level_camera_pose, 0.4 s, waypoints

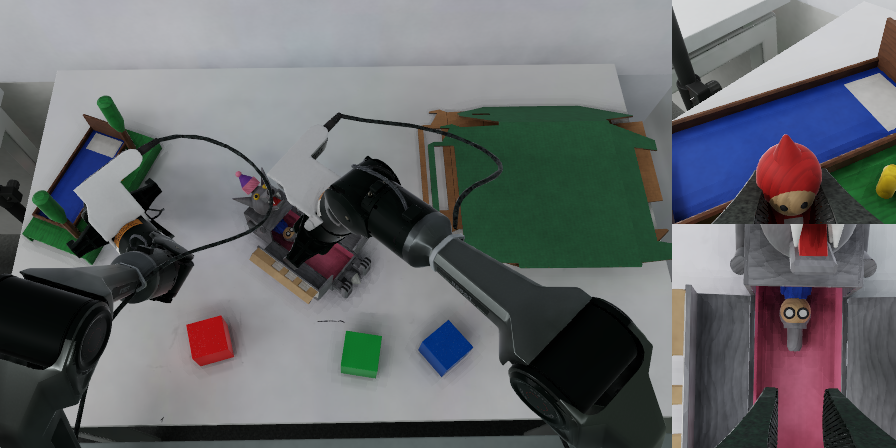R -41 751 336, -30 93 23, 61 0 79, 22. L -363 788 405, -65 41 64, 70 0 71, 22. Camera 850, -1 91 42, 100 1 0
R490688334470593523561500579022 L409697351435541564570500571022

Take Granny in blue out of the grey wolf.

L409697351436542564570500571040
